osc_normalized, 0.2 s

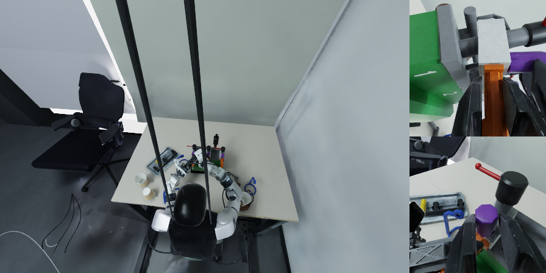R 383 46 229, 72 63 -28, 68 -72 13, 20. L 375 51 186, 81 -56 17, -23 -4 97, 17. Camera -124 -46 1026, 63 4 -77, 9 -100 2

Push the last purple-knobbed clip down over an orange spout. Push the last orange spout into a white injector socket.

[-0.004, -0.002, 0.004, -0.007, -0.002, 0.011, 0.16, 0.000, 0.000, 0.000, 0.000, 0.000, 0.000, 1.00]
